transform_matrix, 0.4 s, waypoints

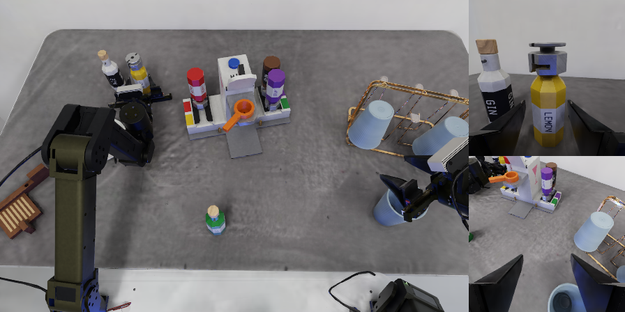R 233 -290 223, 64 46 -62, 58 -81 0, 58. L 588 289 52, 98 19 1, 19 -98 1, 54. Camera -1 -3 726, 46 2 -89, 2 -100 -1
right matrix: 0.503 0.584 0.638 0.233 0.360 -0.812 0.460 -0.290 0.786 -0.002 -0.618 0.223; gripper: 0.058
left matrix: -0.013 0.191 0.981 0.588 0.006 -0.981 0.192 0.289 1.000 0.008 0.012 0.052; gripper: 0.054

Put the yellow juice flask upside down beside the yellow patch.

right matrix: 0.504 0.582 0.638 0.233 0.358 -0.813 0.459 -0.290 0.786 -0.003 -0.618 0.223
left matrix: -0.003 0.180 0.984 0.599 0.010 -0.984 0.180 0.289 1.000 0.011 0.001 0.049; gripper: 0.014
